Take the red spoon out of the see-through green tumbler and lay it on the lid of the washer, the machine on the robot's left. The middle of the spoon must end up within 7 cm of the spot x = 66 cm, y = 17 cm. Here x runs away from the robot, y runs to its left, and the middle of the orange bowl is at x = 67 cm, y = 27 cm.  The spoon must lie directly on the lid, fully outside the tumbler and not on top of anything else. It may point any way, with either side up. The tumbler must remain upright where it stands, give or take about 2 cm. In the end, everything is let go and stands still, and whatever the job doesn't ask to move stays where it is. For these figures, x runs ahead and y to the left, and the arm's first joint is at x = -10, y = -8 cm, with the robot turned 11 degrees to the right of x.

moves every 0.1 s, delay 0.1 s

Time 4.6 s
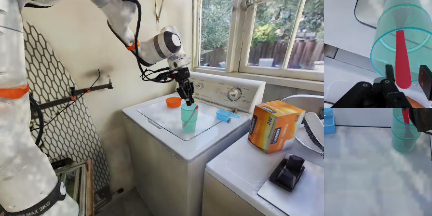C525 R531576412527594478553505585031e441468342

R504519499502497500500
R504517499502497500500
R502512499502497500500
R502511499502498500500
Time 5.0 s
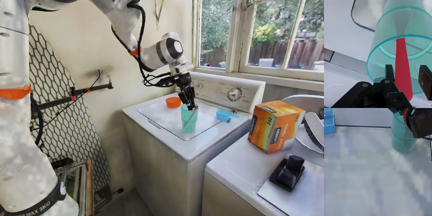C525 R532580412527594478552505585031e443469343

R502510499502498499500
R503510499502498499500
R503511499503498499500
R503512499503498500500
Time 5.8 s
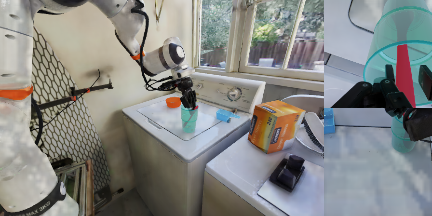C525 R534584411527594478552506585031e445470344

hold
R500502499
R499501498
R499499498
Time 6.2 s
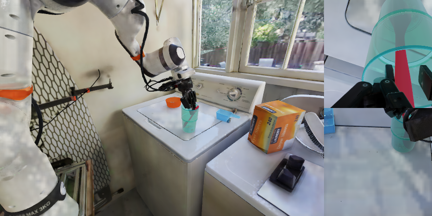C525 R534585412528594480551503586031e445470344

R498498498
R497498499
R497498499
R498498500
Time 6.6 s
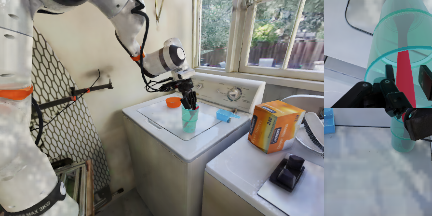C525 R534585411528594480551503586031e445470344

R499498500
hold
hold
hold
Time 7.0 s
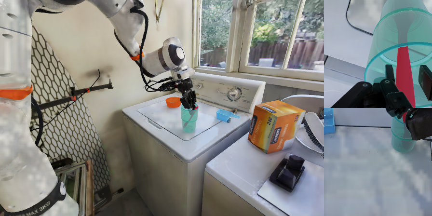C525 R534585411528594480551503586031e445470343

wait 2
R500500500499499500469
R500500500499499500469
R500500500499500500473
R500500500500500500482
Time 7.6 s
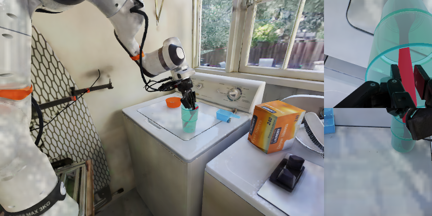C525 R533585411528594480551503586019e444469343

R500500500500500500482
R500500500500500500482
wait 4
R500490499
R500481499
R501463498501502500490
R500449496502504501490
R501440492507510502490
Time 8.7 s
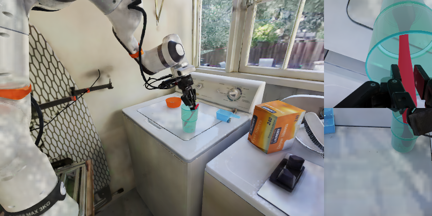C525 R535578411529594481551502586018e442467341

R501437489511515504490
R502442485514519504490
R502448482515520505490
R500456481515521505490
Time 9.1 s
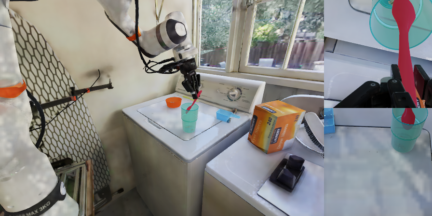C525 R536559407525596488564493577018e436463335

R499461480515522505490
R497475486511516504490
R495488493507511503490
R493498499504507502490
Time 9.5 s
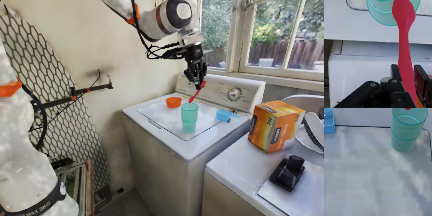C525 R538549401522597495574486566018e432460330

R492503502503505503490
R493503503502504502490
R494501504503504502490
R496500504502503502490
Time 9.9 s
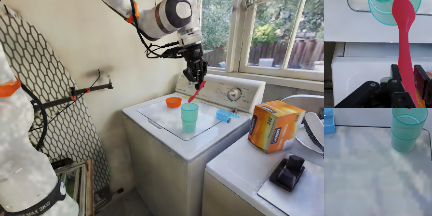C525 R537550401521598496576487563018e431460330

R497499503
R498499502
hold
hold
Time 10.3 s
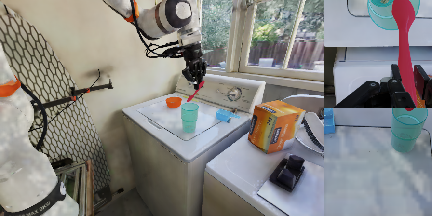C525 R536550402520598497577487562018e431460330

hold
hold
hold
hold
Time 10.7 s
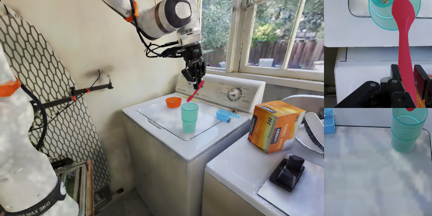C525 R536549402519598497578487562018e431460330

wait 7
R498502515504505500490
R494504530508511501490
R494505534509512501490
R495509541510514500490
R496513545512516500490
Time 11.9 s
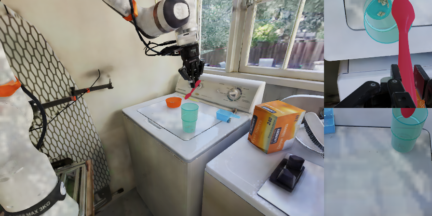C525 R532550409518598501583485553018e432461331

R498514541511515500490
R497518542512515500490
R498520543513517501490
R498519538512515500490
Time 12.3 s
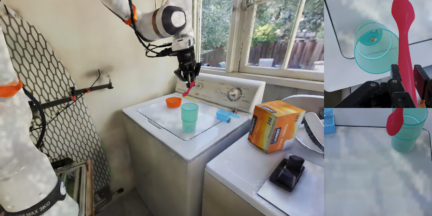C525 R530554422517598510591481535018e434462334

R497523538512516500490
R496526540513517501490
R496524534512515501490
R495528534512516501490
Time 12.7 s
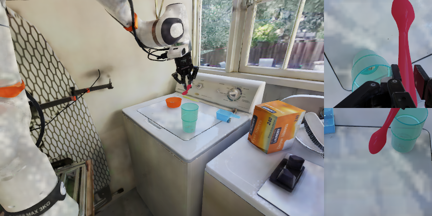C525 R528560432517597518596479519018e437464338

R495530534513517500490
R495527529512515500490
R493531529512516501490
R493533530513517501490
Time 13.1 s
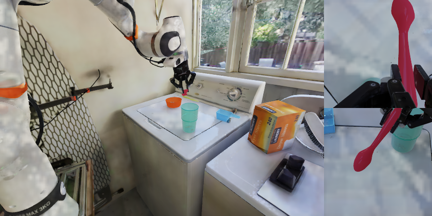C525 R526567440519595524598479504018e439466341

R495529526512515501490
R495533526513516501490
R496535526514518501490
R497530521512516500490
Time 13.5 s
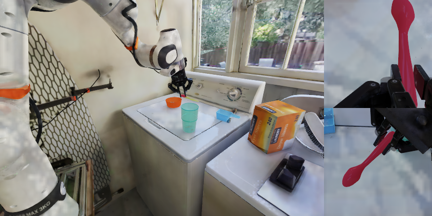C525 R524578449522592533597482484018e442470347

R496533522512516500490
R496535523514518500490
R497528519512515500490
R496532519513517501490e497517530
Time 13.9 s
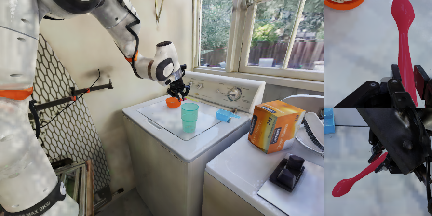C525 R523586455526589538594485469018e443474352

R497533519514518501490e496520533
R498526515511514500490
R498526514510513499490
R501523510510513499490
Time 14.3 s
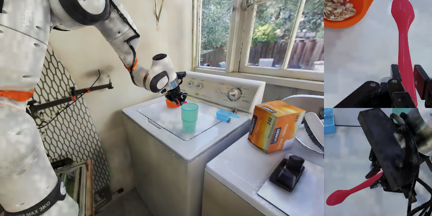C525 R521596460531585544588492453018e443479361

R503521509510514499490
R503518508509512499490
R502515507508510499490
R502512507507508499490
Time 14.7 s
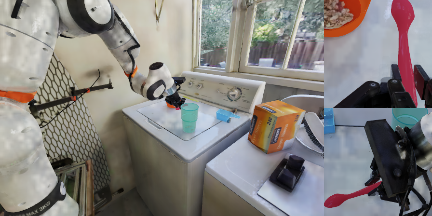C525 R521601462535582546583496444018e443483365

R503510507506507499490e500513513
R503509508506506499490e501513513
R502508509505504499490
R501508509505503498490
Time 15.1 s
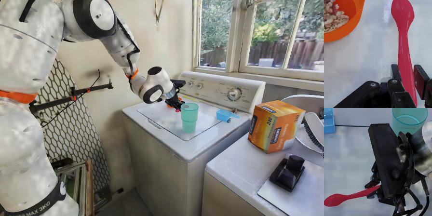C525 R520604463537580547579500438018e443486368

R503508507504503498490
R504507504503502498490
R505504502502502498490
R505501501502501498490
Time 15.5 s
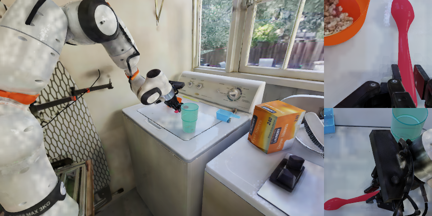C525 R520606464537580547578501437018e443488369

R505499501502501498490
R505499501502501497490
R504500501502501497490
R503501500
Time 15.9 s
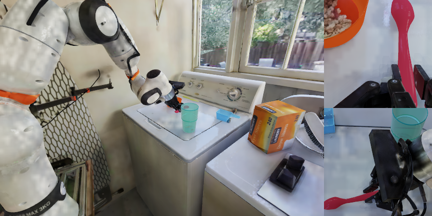C525 R521605464539579548577501436018e444488369

R502502500
hold
hold
hold
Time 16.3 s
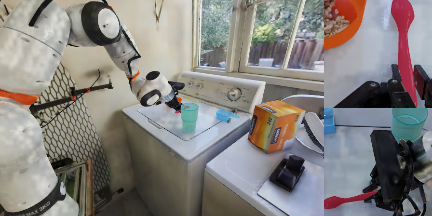C525 R521606464540578548577500436018e444489370

hold
hold
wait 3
R499499499499500501520
R499500499499500501520
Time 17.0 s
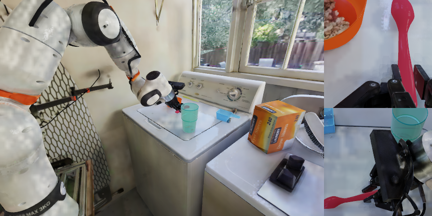C525 R521606465540578549577500436018e445489370

R499499500499499500520
R499500500499499500511
hold
hold
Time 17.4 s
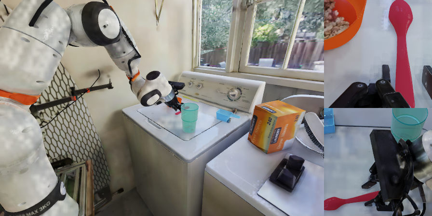C525 R522606465540578549577500436038e445489370

hold
hold
hold
hold
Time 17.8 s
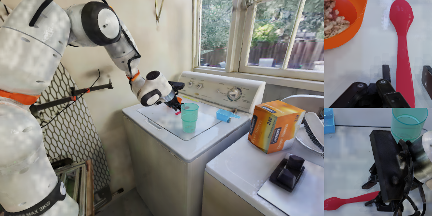C525 R521606465540578548577500437038e444489370

hold
hold
R498489497500500501521
R495480494500500501521
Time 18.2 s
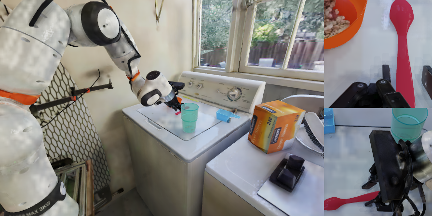C525 R521606465540578548577500437042e443488369

R491462489500500501540
R486448484500501501534
R480439478500501501525
R476435475500501501516
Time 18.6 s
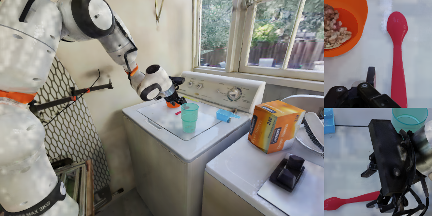C525 R521591463540577549578498438081e437481365

R478454477500501502507e463465476
R482475481500502503500e475478484
R488493486
R493503489
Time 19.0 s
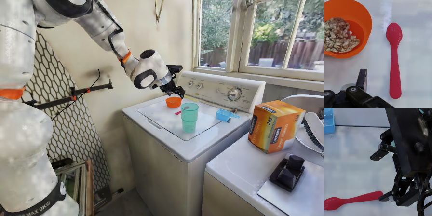C525 R517581460539578549577501437085e430474361

R497506490
R498504492
R499501495
R499499498
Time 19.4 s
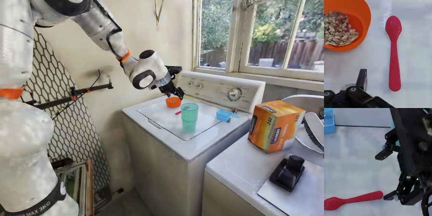C525 R516583458539579548577500436085e429473360

R499497500
R499497500
R500497500
hold
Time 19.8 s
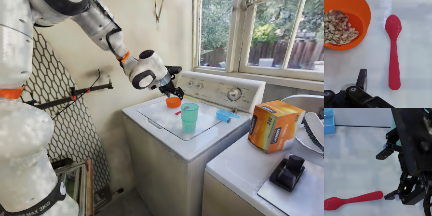C525 R516582458539579548577500437085e429473360

hold
hold
hold
hold
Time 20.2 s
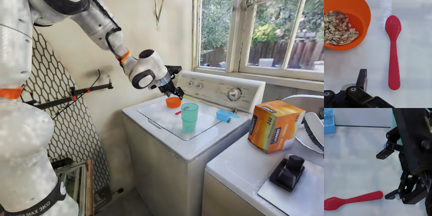C525 R516582458539579548577500436085e429473360

hold
hold
hold
hold
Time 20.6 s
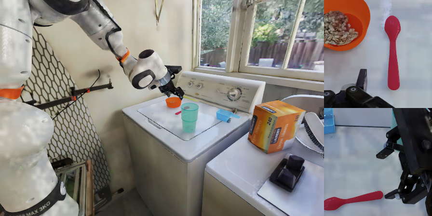C525 R516582458539578548577500436085e429473360

hold
hold
hold
hold
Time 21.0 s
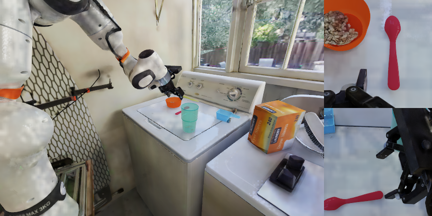C525 R516582458539578548577500436085e429473360

hold
hold
hold
hold
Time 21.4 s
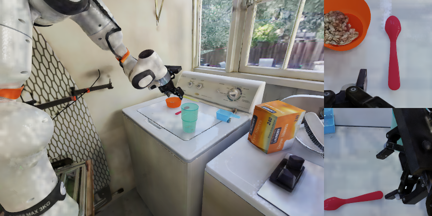C525 R516582458539578548577500436085e429473360

done
